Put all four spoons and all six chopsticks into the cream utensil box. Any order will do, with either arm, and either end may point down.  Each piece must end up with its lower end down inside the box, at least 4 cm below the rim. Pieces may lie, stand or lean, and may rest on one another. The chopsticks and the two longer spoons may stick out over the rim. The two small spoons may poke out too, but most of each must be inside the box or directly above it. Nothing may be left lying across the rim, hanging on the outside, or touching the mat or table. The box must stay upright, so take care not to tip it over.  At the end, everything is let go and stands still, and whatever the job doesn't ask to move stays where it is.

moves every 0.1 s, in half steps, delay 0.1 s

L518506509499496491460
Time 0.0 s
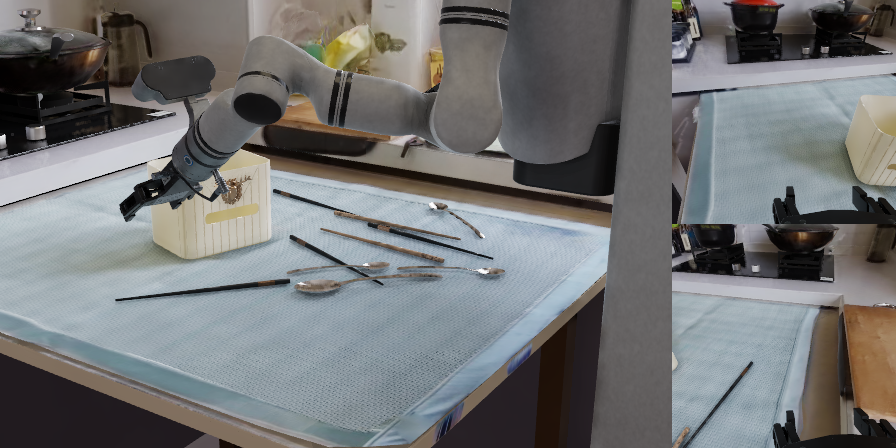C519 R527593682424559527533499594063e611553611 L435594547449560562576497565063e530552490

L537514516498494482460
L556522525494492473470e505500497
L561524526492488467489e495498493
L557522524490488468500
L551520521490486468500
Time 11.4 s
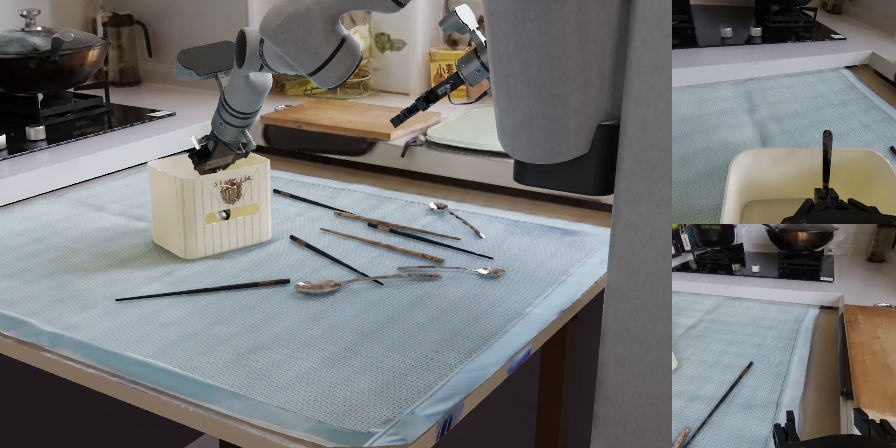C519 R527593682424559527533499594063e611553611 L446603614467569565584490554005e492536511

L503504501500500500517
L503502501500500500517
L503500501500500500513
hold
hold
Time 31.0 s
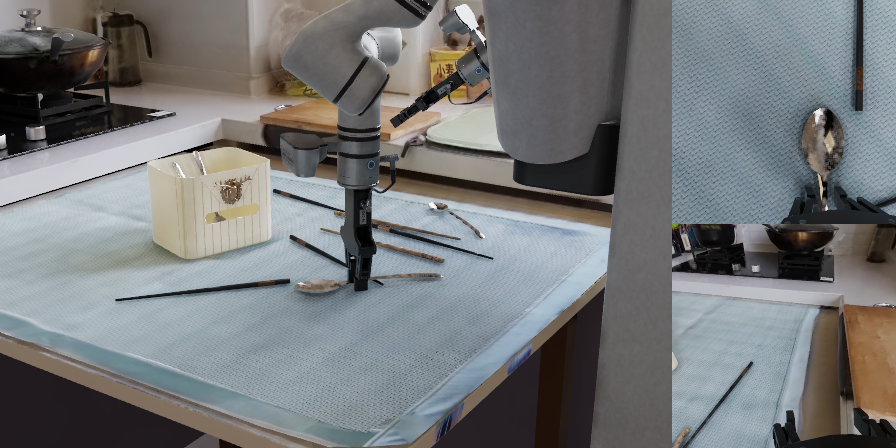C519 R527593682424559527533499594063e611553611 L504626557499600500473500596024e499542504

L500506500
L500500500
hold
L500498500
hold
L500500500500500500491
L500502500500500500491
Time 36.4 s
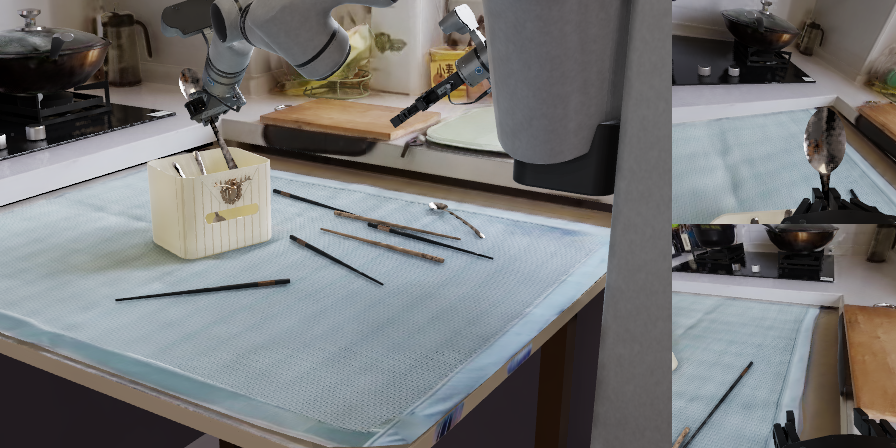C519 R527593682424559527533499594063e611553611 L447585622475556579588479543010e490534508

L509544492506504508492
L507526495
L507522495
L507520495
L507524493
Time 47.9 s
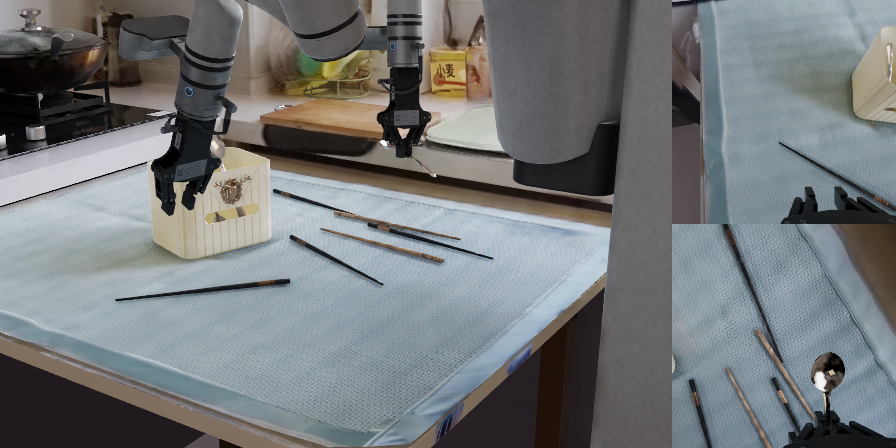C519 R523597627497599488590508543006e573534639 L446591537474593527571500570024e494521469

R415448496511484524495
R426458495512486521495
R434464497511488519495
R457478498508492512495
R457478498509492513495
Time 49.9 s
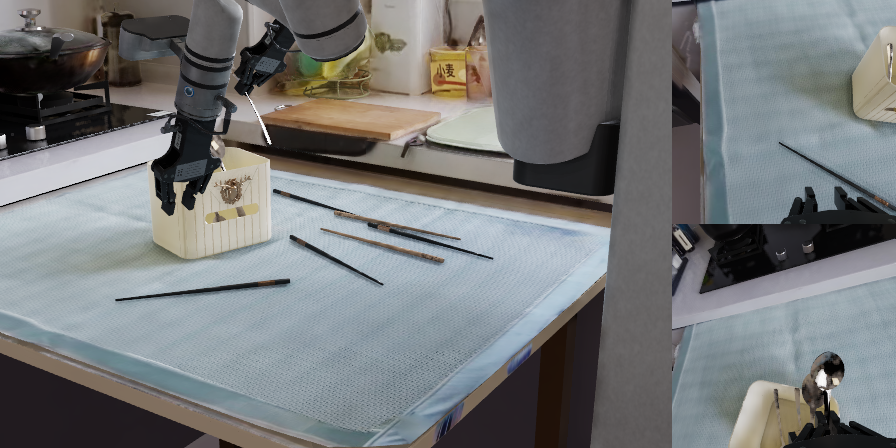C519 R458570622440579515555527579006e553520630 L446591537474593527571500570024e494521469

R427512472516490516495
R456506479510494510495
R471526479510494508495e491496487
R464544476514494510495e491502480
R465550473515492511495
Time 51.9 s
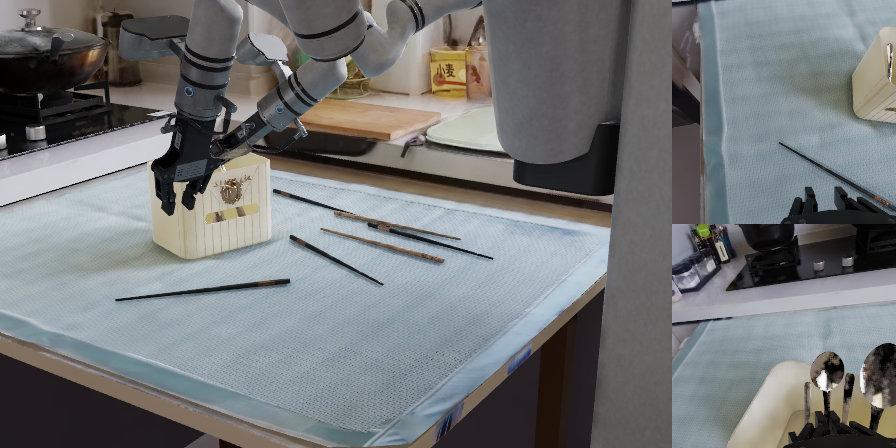C519 R445598609425562524543517589005e549524614 L446591537474593527571500570024e494521469

R497496502501500502515
R500498500500500500512
Re494490502
Re494490499
hold
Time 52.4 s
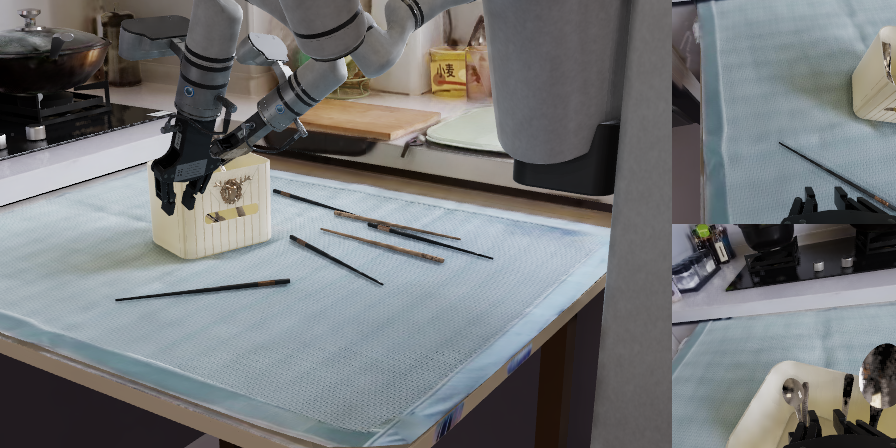C519 R444597610425562525543517589019e547522615 L446591537474593527571500570024e494521469

hold
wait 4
R516478501501500497500 L520508518499500498500
R533456502 L538516537
R548452520501502494500 L551520550498502497500
R557460536502502492500e507456570 L550520548496500498500
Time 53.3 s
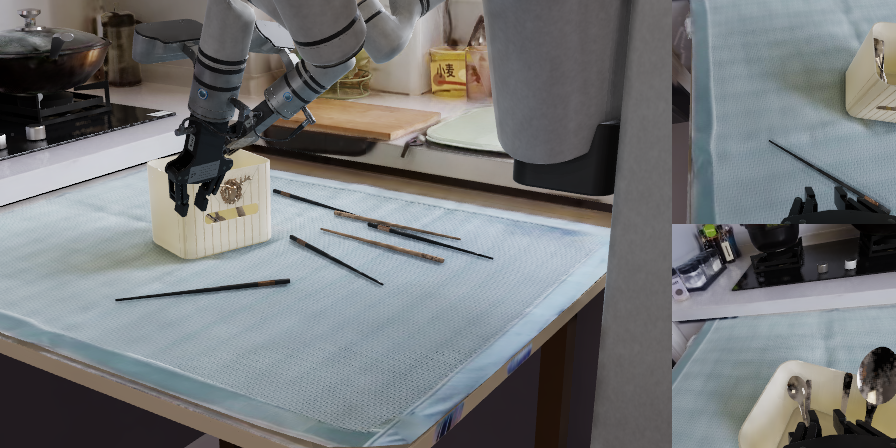C519 R449592608426563523542517589019e548519621 L451593542475593527571499571024e493524472

R560462539500502490500e512454567 L551518550496500498500
R538474530 L534512535
R539482532499502496500 L534512535499500498500
R554484533500500493500 L542518539496498498500
R564482543502500492500 L555520552497502495500
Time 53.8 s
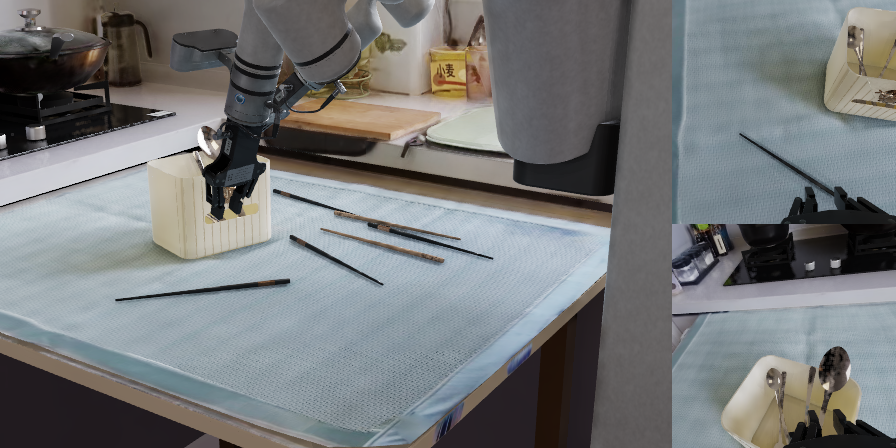C519 R463584614430568522542514590019e551511635 L463598553477594523569499572024e492530482

R540488533501500494500 L534512535
R541492535500500493500 L533512533496500498500e506524544
R554492536500500490500 L542518539493496497500e508528558
R563490546500502490500 L556520554
R540492533501502494500 L535512534499500498500
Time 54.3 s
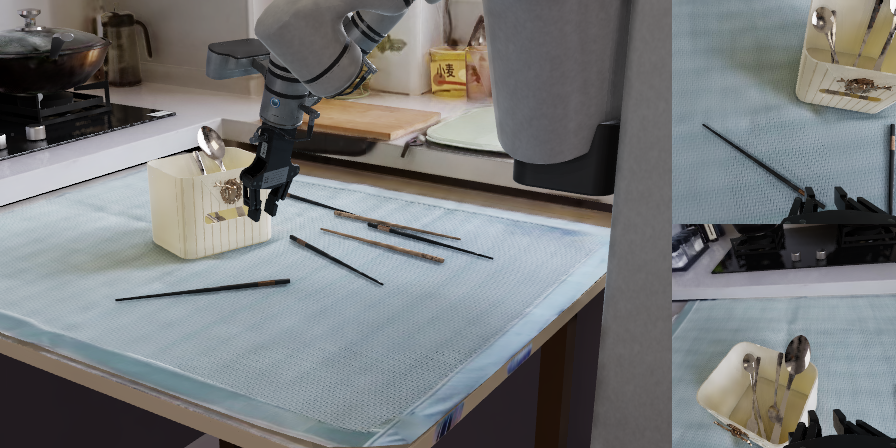C519 R475582621435573521542512590019e558506645 L472602562479596520568499573024e492535494

R541494535500500493500e533496531 L534514532498500497500
R554496536500498490500e545494537 L539518539495498496500
R566498550499502488500 L552520551495500496500
R543498534500502493500 L534512535
R538498534500500493500 L537512536498500497500
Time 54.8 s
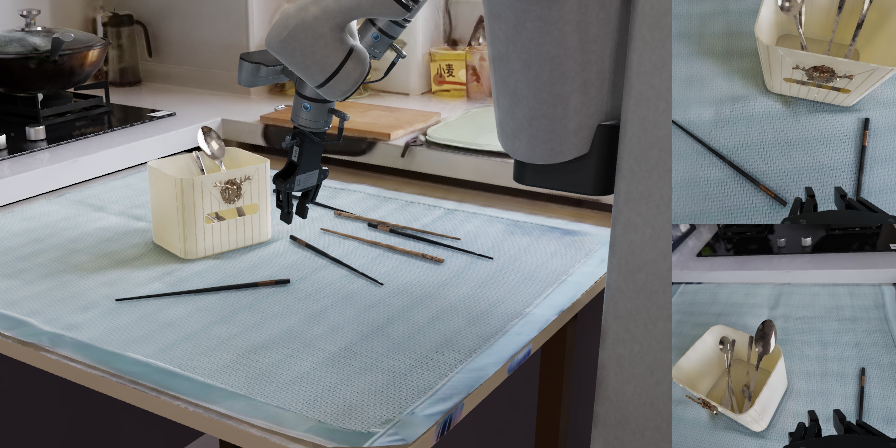C519 R488581630441578521542508590019e568502654 L484606573482597518567499574024e495539508

R551498535499498491500 L542518539
R562498547499500488500 L554520550497500495500
R540498533500500493500 L535514534
R540500533498500494500e545494520 L534512535
R551502535499498491500e557492524 L540518540497498499500e505488550
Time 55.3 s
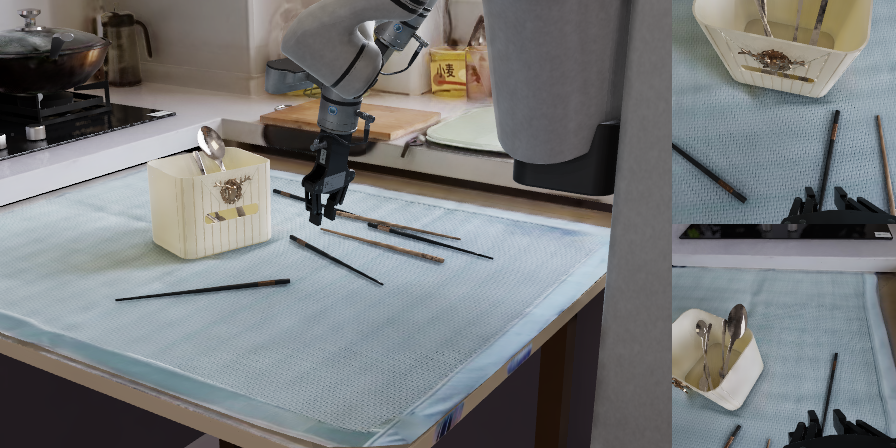C519 R500580637446582518540506591019e578496660 L493611581484598514565500576024e499540519

R566504550499502488500 L552522551496500498500e506482561
R542500532498500494500 L532512536
R540500533498500494500 L534512535499502498500
R549502536499498491500 L540520540498498497500
R560504549500500490500 L553522553e519478560
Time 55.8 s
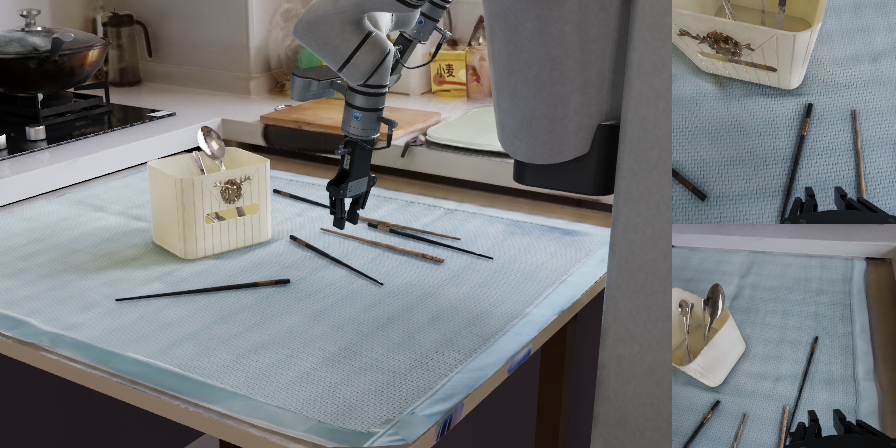C519 R511581645452586517539504592019e589492664 L502615590486598512565500576024e501538529

R540504533 L535512537e502474545
R544506533498500494500e544488504 L524510527
R552506537499498491500 L517516525
R563508549499502491500 L528520530
R540504533 L519512521e502476530
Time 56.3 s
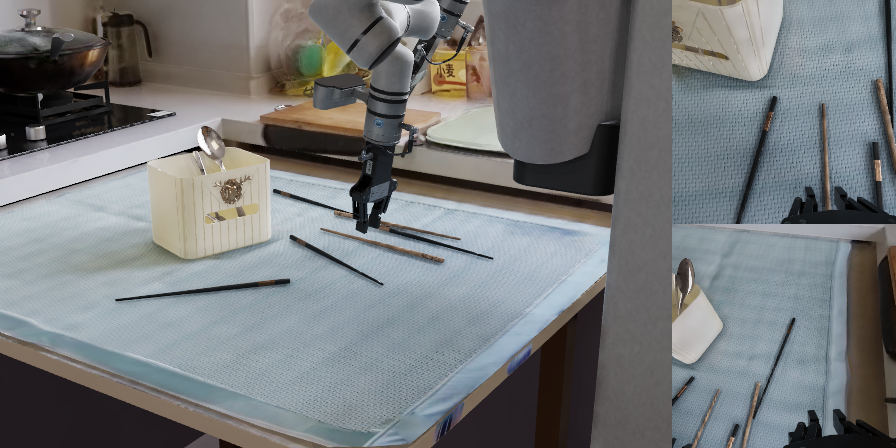C519 R525583655458590515538502593019e601486665 L511620599487598511565500576024e505534539

R544506535498502494500 L508504512e486472522
R547506536500498493500 L494498502
R551508543500502493500 L494498499
R542506532
R526502521501502497500e524498496 Le486478512
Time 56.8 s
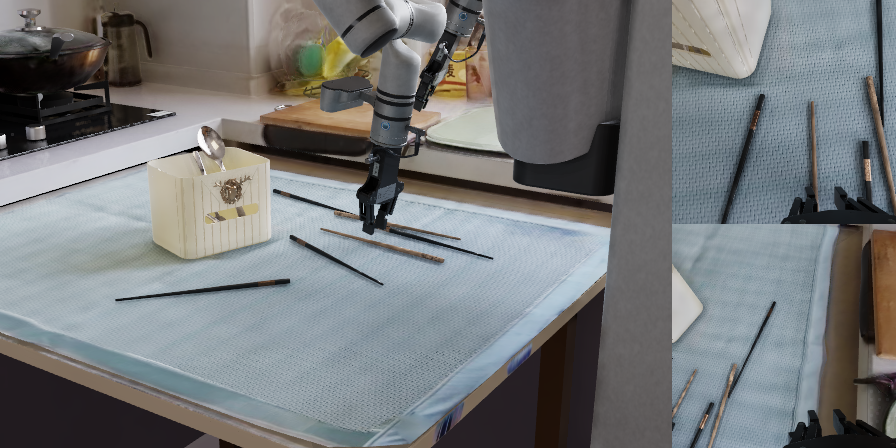C519 R536584663462591514537501593019e610480664 L512621601487598512565499576024e504531542

R521504517e518502498 Le483472514
R517504515499500498500 L495498503
R521504517 L498498504
R517502515501500497500
R515504511 Le492482510
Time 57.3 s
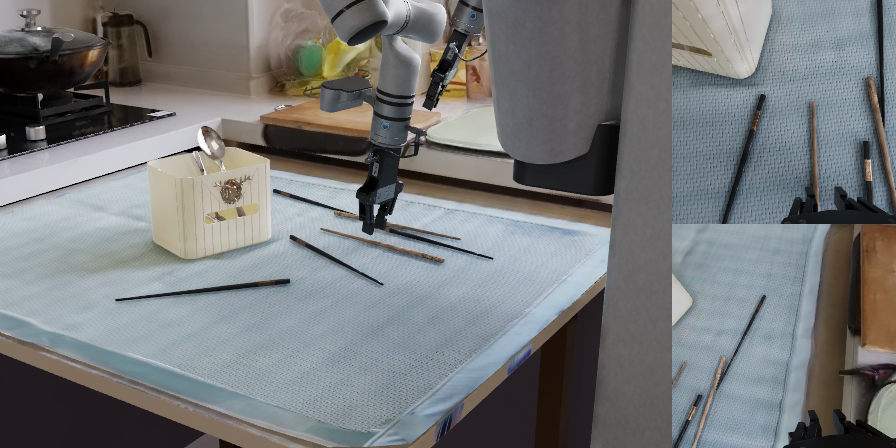C519 R540585666464592514537500593019e614479663 L512621601487598512565500576024e502528543

R512504511 Le491478511
R512504511 L496498501
R514502510499502498500
R511502509
R507502507 Le498488508
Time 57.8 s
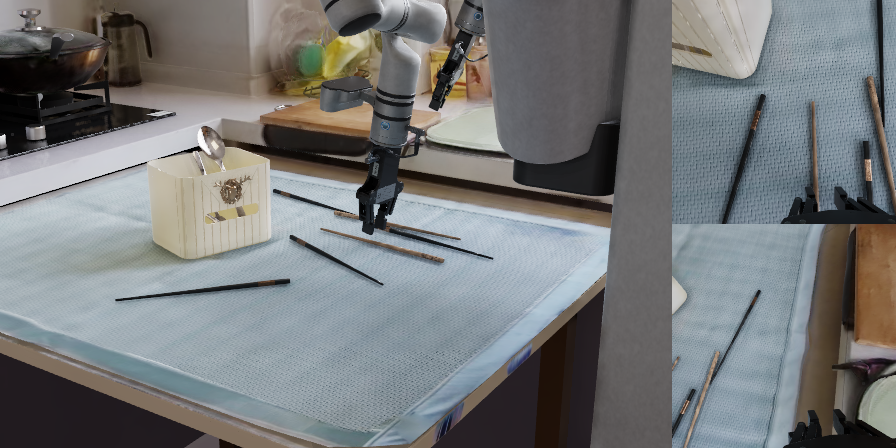C519 R542585668464592514537500593019e615478662 L512621601487598512565500576024e501525544

R505502504 Le498488508
hold
hold
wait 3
L499506498
L499510498
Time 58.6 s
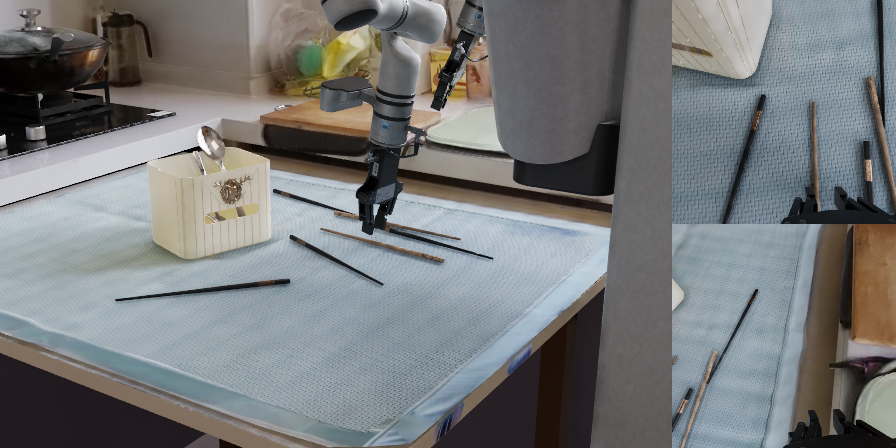C519 R543585668465593514538500593019e616477662 L512621601487598512565500576024e500524545

L498514497497498499500
L501512497
L503512498e498490508
L503512501e497488507
L496512501
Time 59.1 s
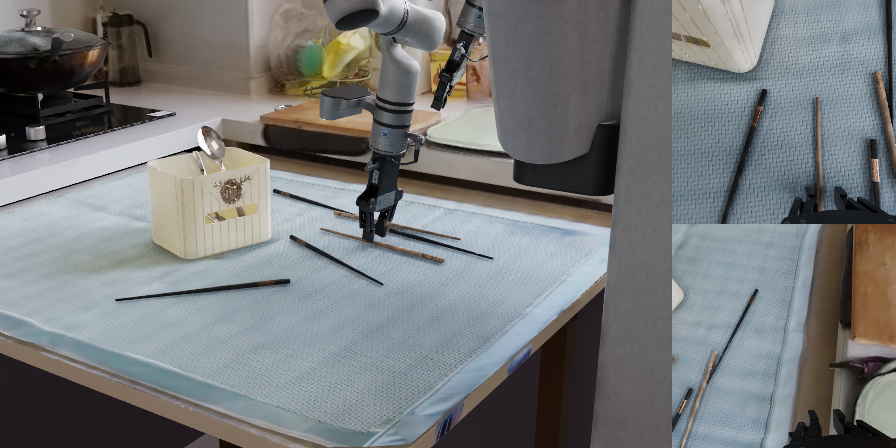C519 R543585669465593514538500593019e616477662 L512624600487599511564500577024e501524546

L497510499
L503508498
L502506499
L500506500e497490507
L500506500e498488508
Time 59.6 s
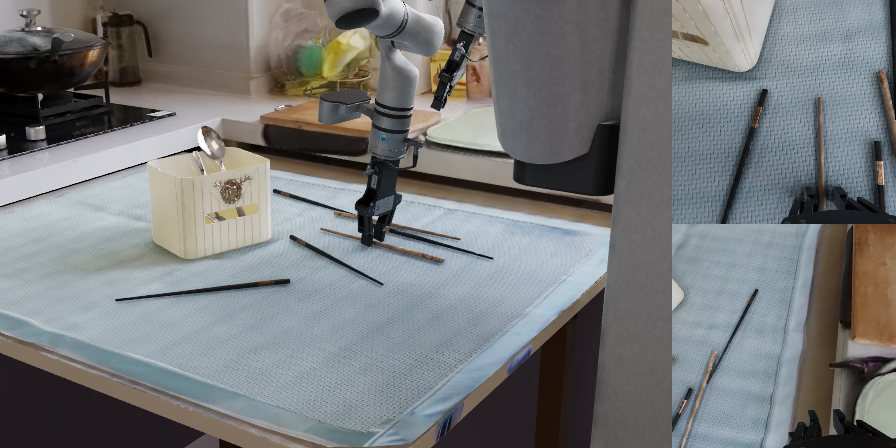C519 R543585669465593514538500593019e616477662 L512626600487599511564500577024e501523546

L498504501
L497506499
L500500500
hold
L499496498
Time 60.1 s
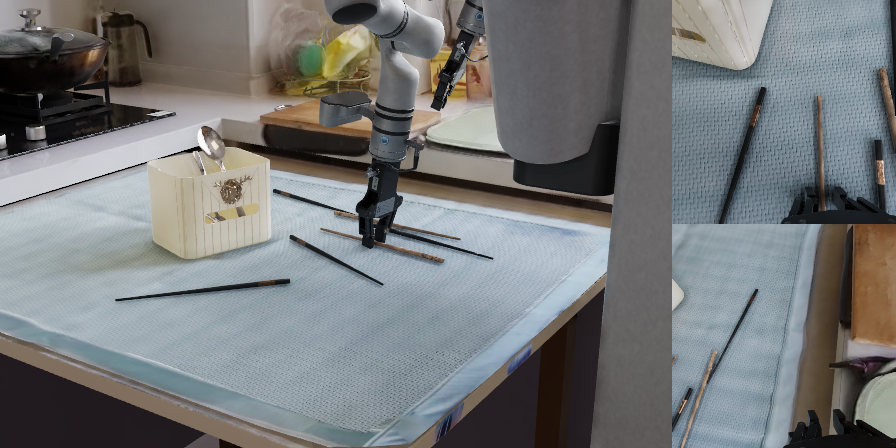C519 R543585669465593514538500593019e616477662 L512626600487599511564500577024e501522547

hold
L500502500500500500486
L500506500500500500486
L500506500500500500481
L500506500500500500488
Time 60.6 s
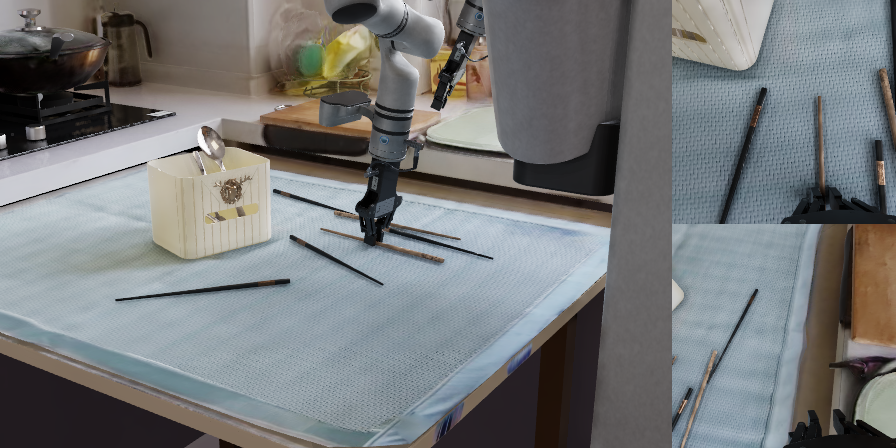C519 R543585669465593514538500593019e616477662 L512626600487599511564500577009e501522547

hold
Le499492506
L502488499e492482506
L502472499
L498448501
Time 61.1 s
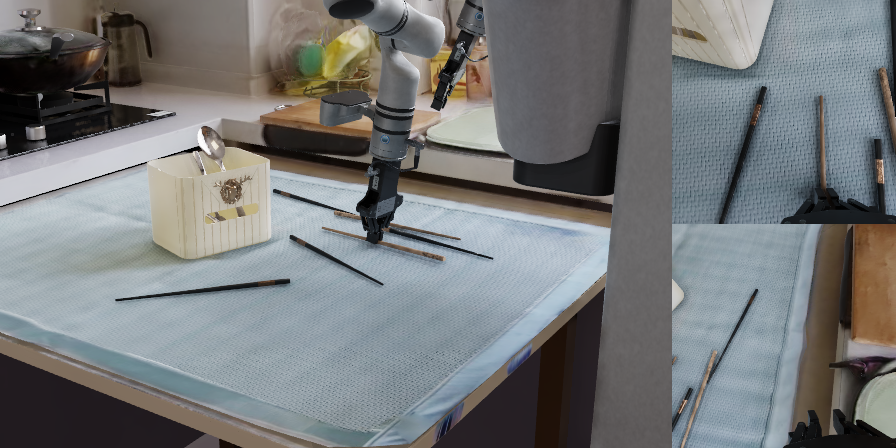C519 R543585669465593514538500593019e616477662 L512625600487599511564500577005e500520548

L497432502
L495454503
L496484501
L499500498
hold
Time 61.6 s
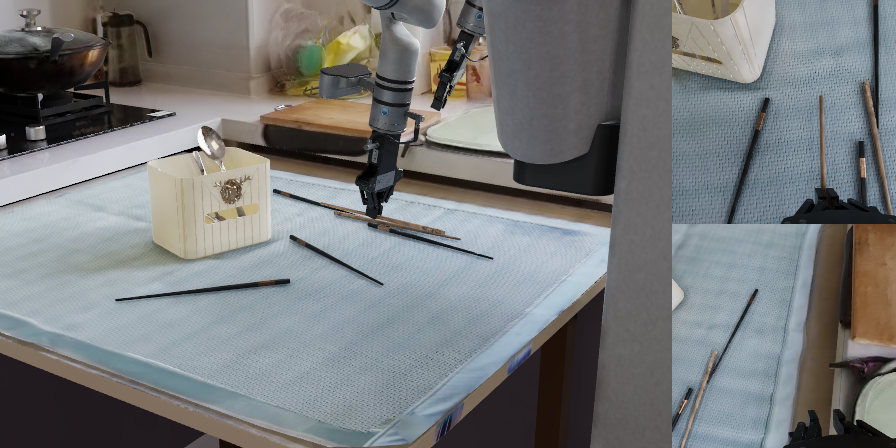C519 R543585669465593514538500593019e616477662 L512615600487599511564500577005e496514548

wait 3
L489476502
L476454504
L455426512504502502497
L446412513509504503497
L436408520517506508497
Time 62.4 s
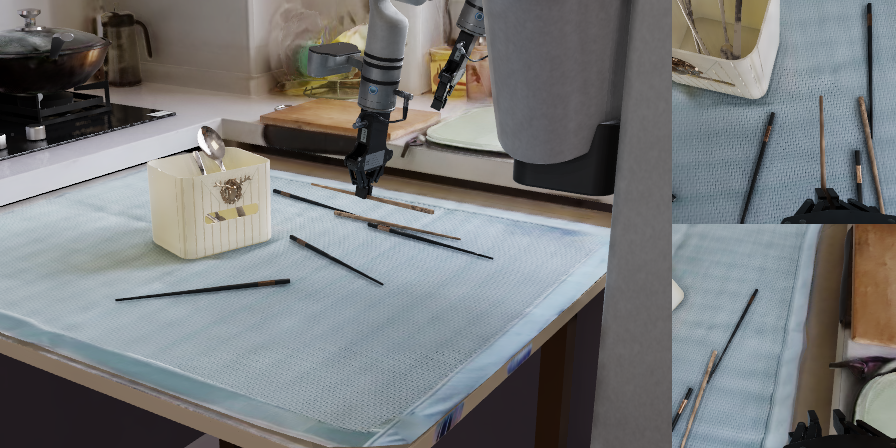C519 R543585669465593514538500593019e616477662 L505603602487598514566498575005e490508544

L433410522524506510497
L428414525529508514497
L423416529532510515497
L421424530532510515497e462492427
L421430533533510516497e469502427
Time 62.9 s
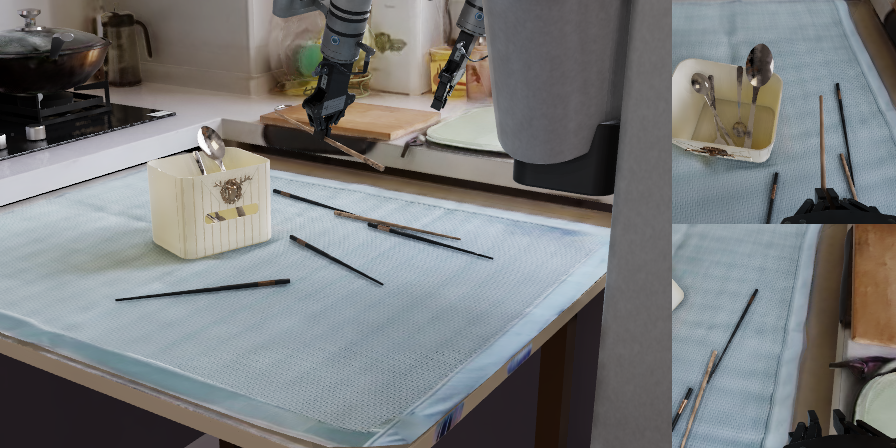C519 R543585669465593514538500593019e616477662 L489583608479591536572489568005e480499532

L422440532532508515497
L422442534533508516497
L427454531530508516497
L434466528526508513497
L447474525520506511497
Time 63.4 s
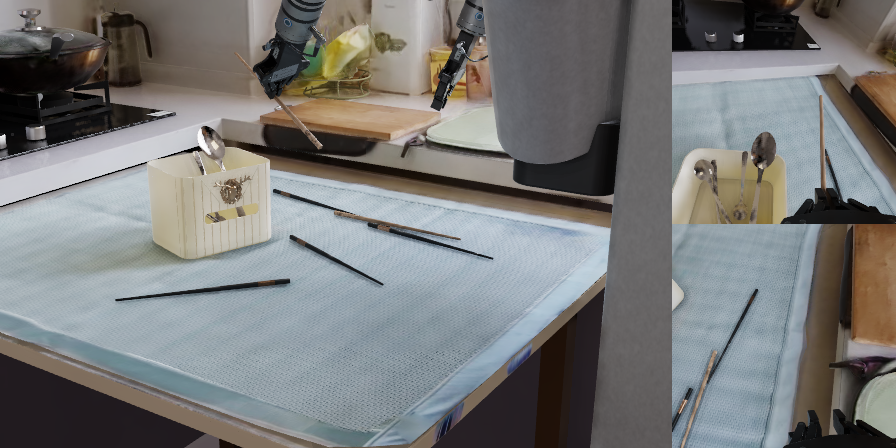C519 R543585669465593514538500593019e616477662 L471569617472574562580482557005e475500516

L445480526520504511497e503534469
L438484530522506511497e506544469
L442494525521504510497
L444508524520504511497
L445522526521506512497
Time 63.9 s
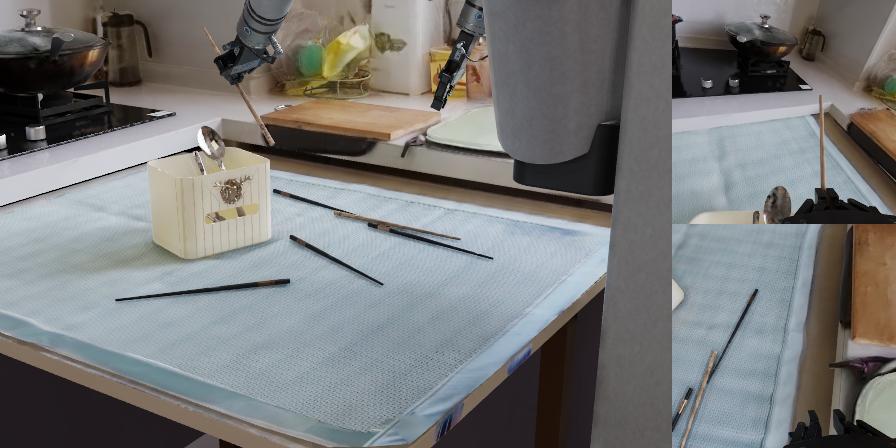C519 R543585669465593514538500593019e616477662 L455565624469558575585481550005e476509508

L458524517515504507497
L479542505515504507497
L490556500518506509497e551600479
L492566488515502507497
L504558485516500501497
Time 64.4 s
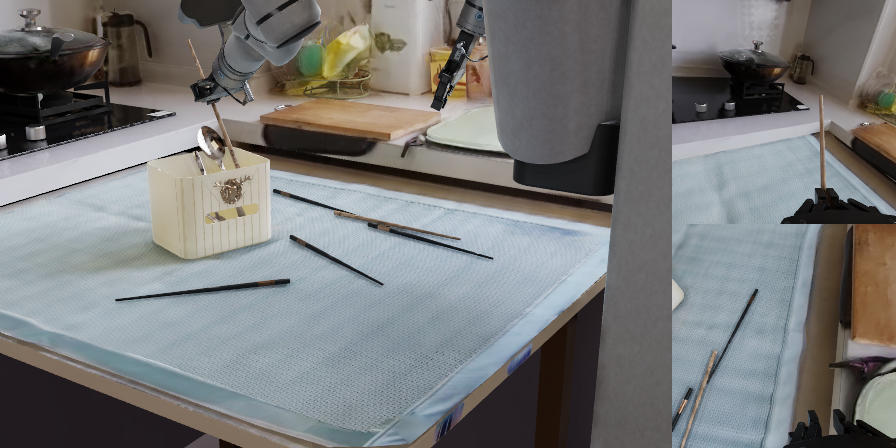C519 R543585669465593514538500593019e616477662 L447575626467543584589483543005e483525504

L516554484513504505497
L515554480511502505497
L513540487511500505497
L510522493507500503497
L510520493
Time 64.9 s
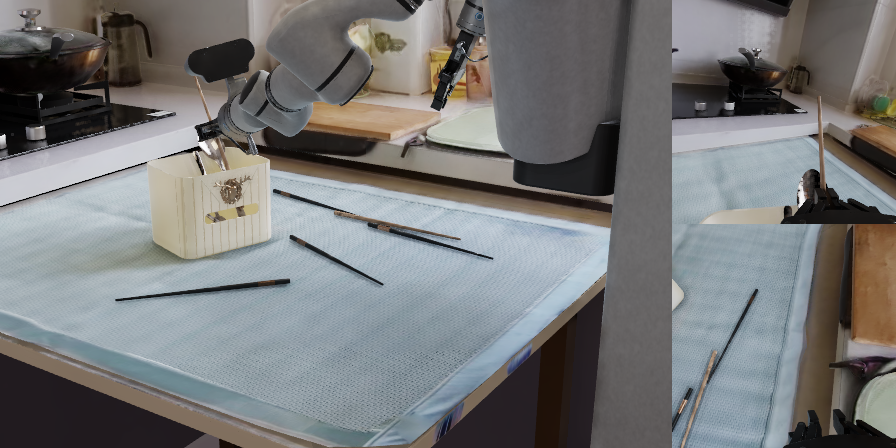C519 R543585669465593514538500593019e616477662 L449587622467533588590483540005e495539502

L507516493
L506520491e501500497
L505514494e499498498
L505512494
L504510495
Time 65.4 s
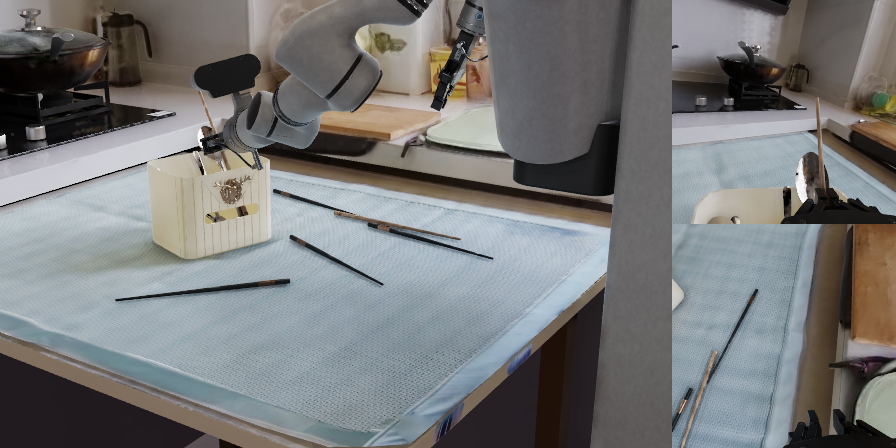C519 R543585669465593514538500593019e616477662 L450591620467532589590483540005e497541502

L505512494
L507512495
L505510497
L504504499502502499517
L503500501502502499517
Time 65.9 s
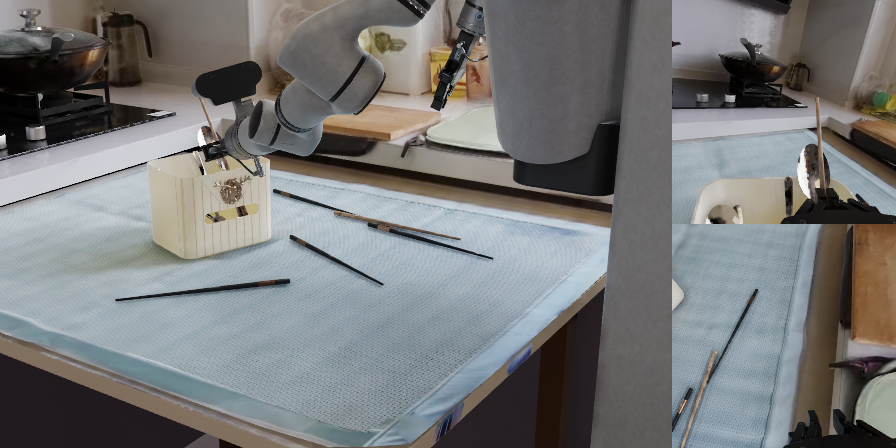C519 R543585669465593514538500593019e616477662 L451593619467532589590483540006e498541501

L500498500501500502513
hold
hold
hold
hold
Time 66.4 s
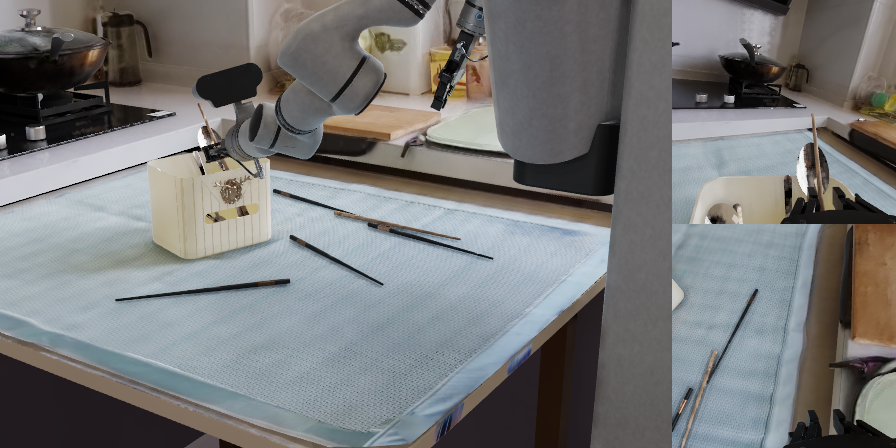C519 R543585669465593514538500593019e616477662 L451593619467531589590483540020e498541499

L508486487492500496500
L517474471485500493500
L524472454474498491500
L532480444468498488500
L521486464480498492500
L522498465477498491500
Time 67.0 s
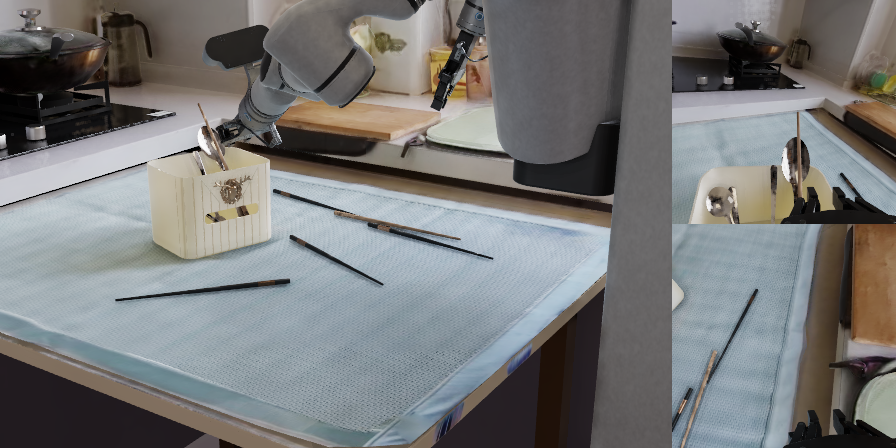C519 R543585669465593514538500593019e616477662 L458586611470548583589483542020e494537492

L540500460469498487500
L549494462468500488500e476480511
L546504461465500488500e478484525
L548512467467498487500
L548512472467500487500
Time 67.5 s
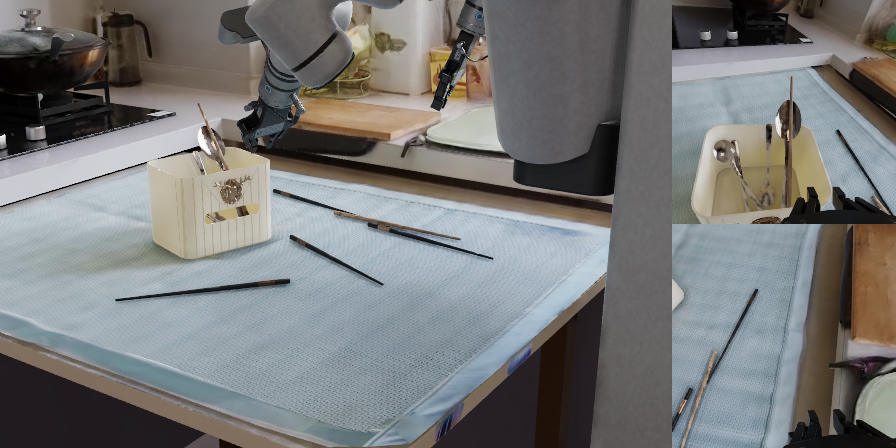C519 R543585669465593514538500593019e616477662 L470587601476573564586486549020e489531495

L547518473467500487500
L543520475468500488500
L545528477467500487500
L547532477467500487500
L546538478467500487500
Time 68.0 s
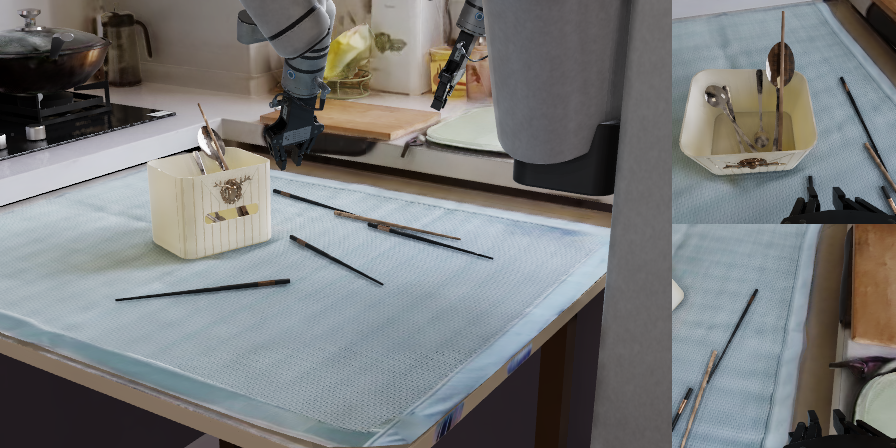C519 R543585669465593514538500593019e616477662 L480593594485590542584490553020e484527508

L543542478467500487500
L540550480465500488500
L539556483465500488500
L531558488470500489500
L522552492477500491500
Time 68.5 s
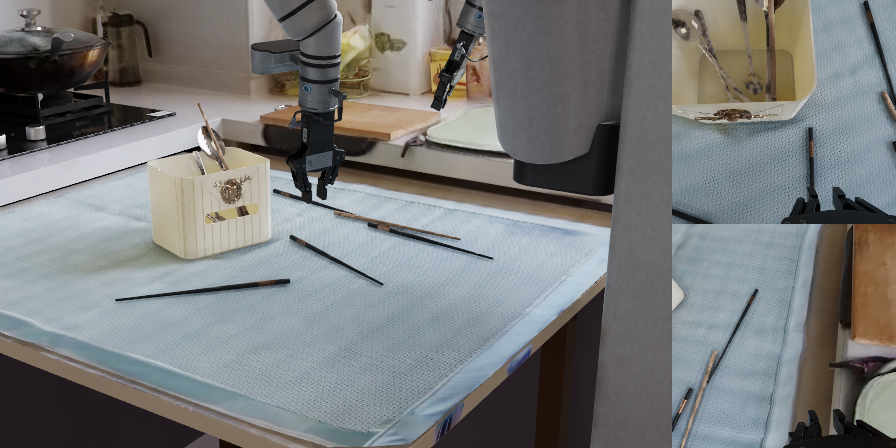C519 R543585669465593514538500593019e616477662 L489606589495599513583497556020e487524525

L517544493483500492500
L515532497487500495500
L509526499493500497500
L506522501
L503522498
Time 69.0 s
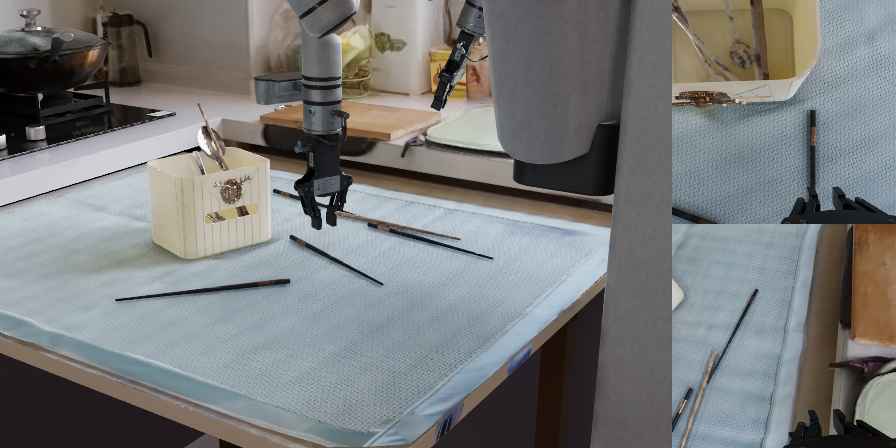C519 R543585669465593514538500593019e616477662 L493615588500600501583499556020e492525535

L501518497
L501514497
L501514497
L501516497497500499500
L501514497e501494509
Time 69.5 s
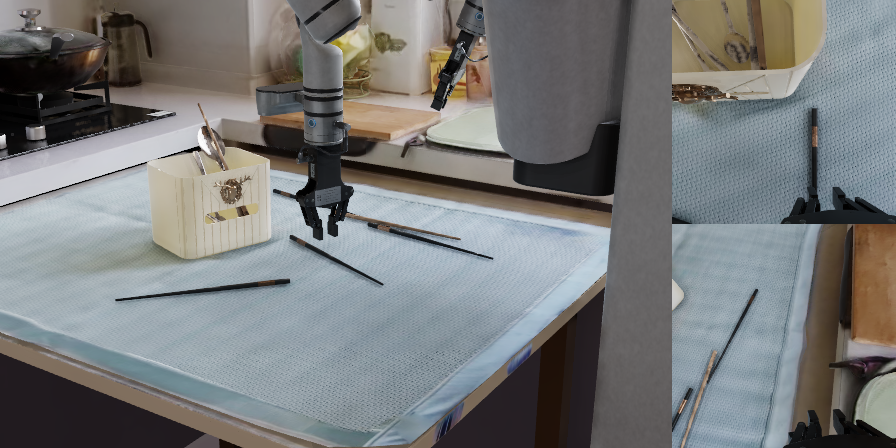C519 R543585669465593514538500593019e616477662 L493620588500600500583499556020e493526535

L500508500
hold
L496500498
hold
hold
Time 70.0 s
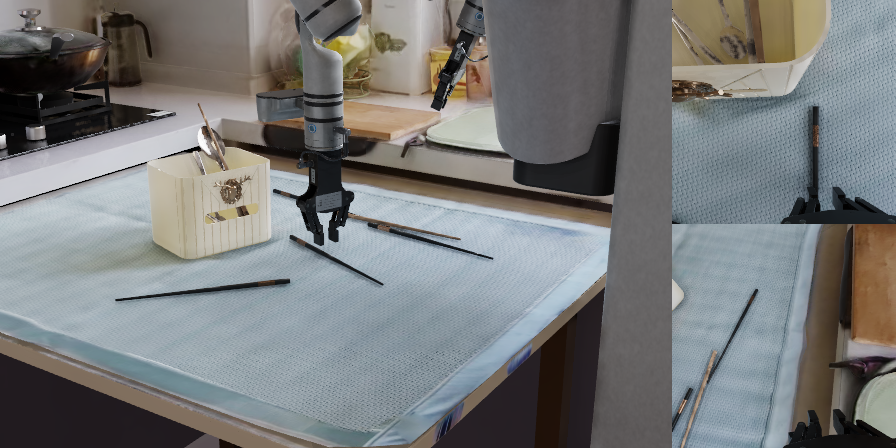C519 R543585669465593514538500593019e616477662 L493621588501600500583499556020e494526536

hold
hold
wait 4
L498504501500498500500
L497510499500496500500
L498514501500496500500
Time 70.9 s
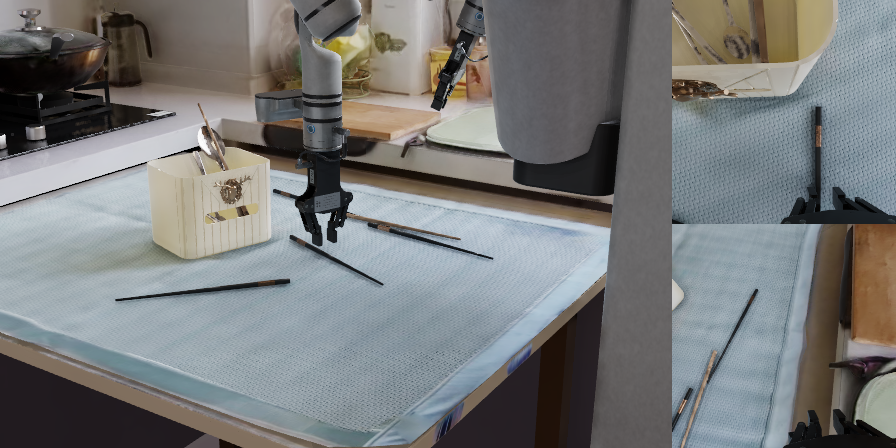C519 R543585669465593514538500593019e616477662 L493621587500600500582500557020e494526536

L500512500
L500512500500498500500
L498514501
L499514498500498500500
L500512500
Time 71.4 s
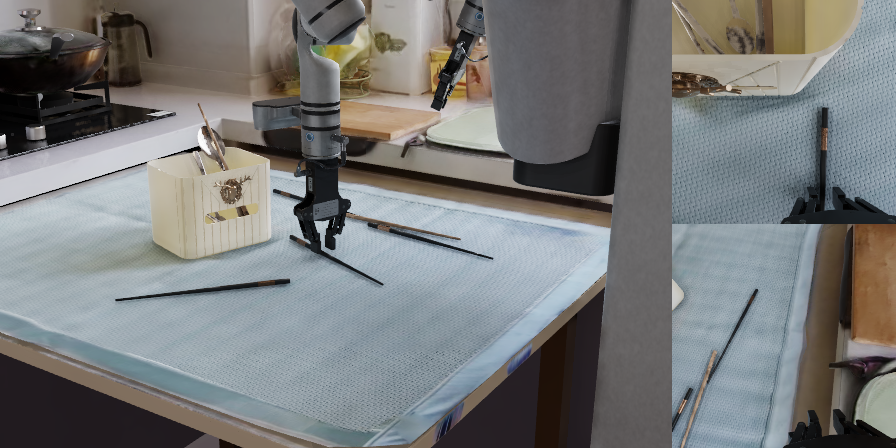C519 R543585669465593514538500593019e616477662 L492625587500600500581500559020e495527537

L500510500e496492505
L500506500e496490505
L498502504
L498504501
L501506502
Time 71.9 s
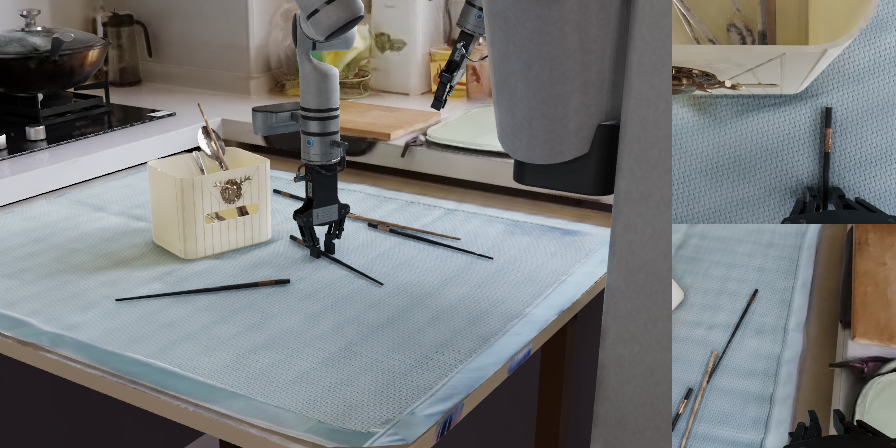C519 R543585669465593514538500593019e616477662 L492626587500600500580500560020e495526537

L503506501
L503506501
L503506501
L500500500
hold
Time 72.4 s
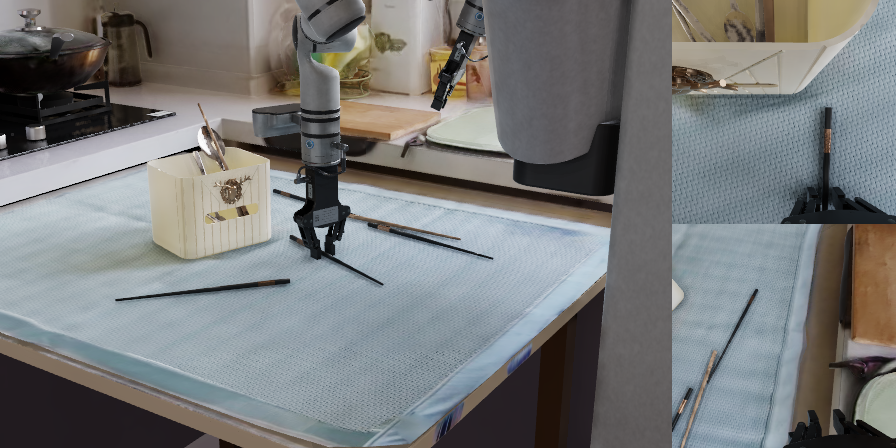C519 R543585669465593514538500593019e616477662 L492627587501600500580500560020e495526537

L500498500
hold
L500502500500500500491
L500506500500500500491
L500506500500500500484
L503506501500500500488
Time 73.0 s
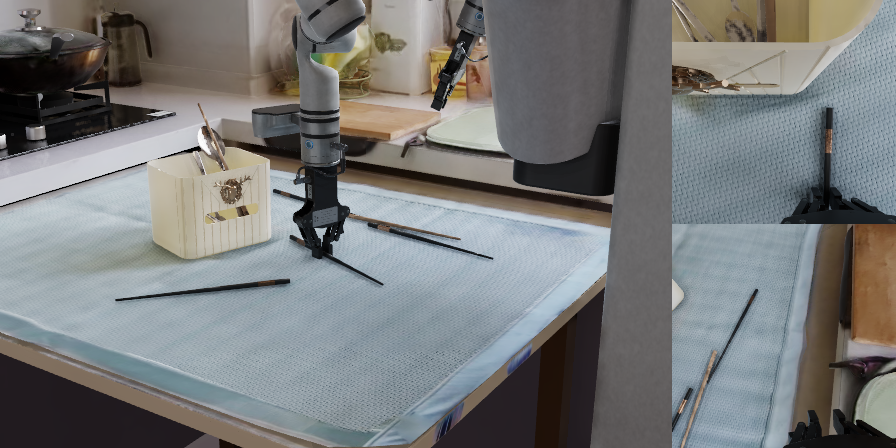C519 R543585669465593514538500593019e616477662 L492627587500600500580500560009e495526537

L501504502500500500495
L500502500
L502488499
L501472502
L497450499
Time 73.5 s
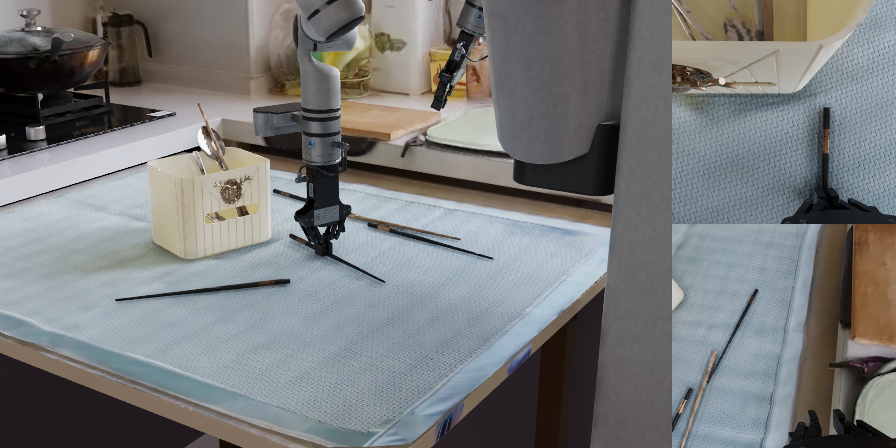C519 R543585669465593514538500593019e616477662 L492625587501600500580500560006e494526537

L498432501
L497456502e478474496
L497486502e491484501
hold
hold
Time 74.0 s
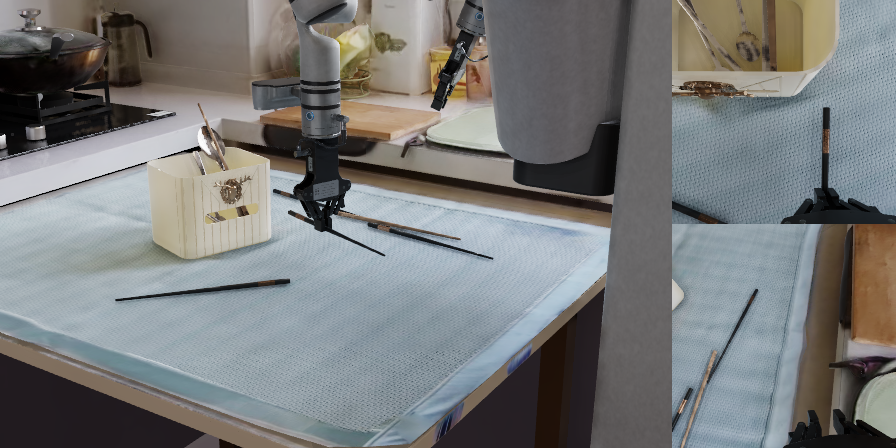C519 R543585669465593514538500593019e616477662 L492616587501600500580500560006e490521536

hold
L504474499
L512450496
L504420502504500502496
L493400507505500504496
L473394516513502508496
